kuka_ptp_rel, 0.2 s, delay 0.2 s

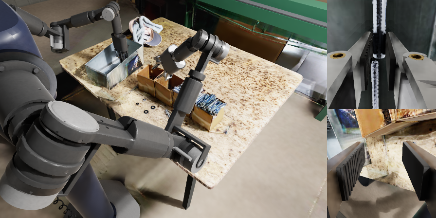R joints -50 84 83 -98 59 114 44, 490 -77 213, 6 66 -74, -6 -74 -67, 38. L joints -132 -76 139 -90 -41 107 -61, 542 301 31, 1 -1 -100, 19 -98 1, 12. Camera 9 -657 766, 46 52 -72, 75 -67 0

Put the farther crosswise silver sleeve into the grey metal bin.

R: PTP_REL {A1 -0.03, A2 -0.01, A3 0.08, A4 -0.07, A5 0.10, A6 -0.02, A7 -0.03}
R: GRIP(39.8)
L: PTP_REL {A1 -0.07, A2 -0.08, A3 -0.01, A4 0.04, A5 -0.03, A6 0.04, A7 0.03}
L: GRIP(8.4)
